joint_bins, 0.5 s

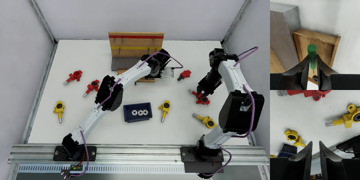R joints -6 94 77 -74 -1 42, 261 -307 125, -1 1 -100, -75 -67 0, 14. L joints -45 151 141 -57 -13 49, 450 -56 38, 42 -11 -90, -91 1 -43, 15. Camera -174 16 938, 50 0 -87, 1 -100 0

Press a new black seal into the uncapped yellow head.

128 128 128 128 128 128 36 128 128 126 130 128 128 0
